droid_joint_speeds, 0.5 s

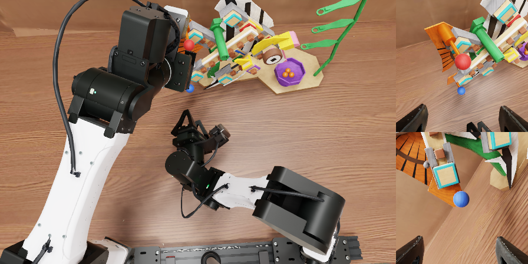R joints 60 113 50 38 59 81, 356 46 137, 98 -3 -17, -16 -50 -85, 59. L joints -26 91 112 -62 -4 -4, 386 74 393, 69 -27 -67, -37 -93 0, 60. Camera 44 46 888, 34 -2 -94, -6 -100 0

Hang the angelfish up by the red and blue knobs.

done
